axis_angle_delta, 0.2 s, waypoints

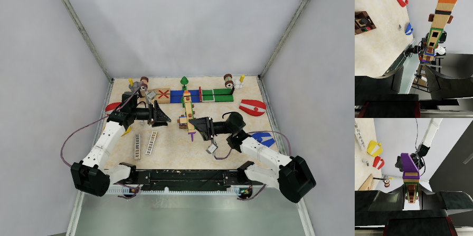R 191 -22 307, -13 99 7, -28 -10 96, 31. L 210 90 285, 13 -94 -31, -20 -33 92, 62. Camera -156 12 972, 49 4 -87, 1 -100 -4

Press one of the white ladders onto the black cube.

right gripper: 0.0
left position: 0.5 2.6 -3.6; rotation: 0.91 0.05 0.40 13.7; gripper: 6.2
